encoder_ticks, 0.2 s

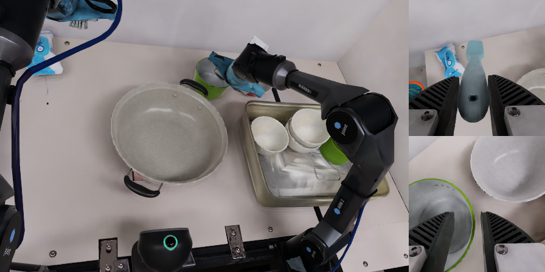R joints 21 112 -77 -40 42 89, 465 -208 69, 51 -25 -82, -60 -79 -14, 29. L joints -14 80 -89 1 60 0, 384 203 319, 67 -15 -72, -21 -98 0, 30. Camera -107 193 734, 48 -35 -80, -18 -94 30
2288,3323,1174,1592,2523,3056,29,1891,2960,1031,2057,2736,2049,30

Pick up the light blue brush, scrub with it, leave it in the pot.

2285,3270,1096,1665,2634,2955,30,1891,2960,1031,2057,2736,2049,0
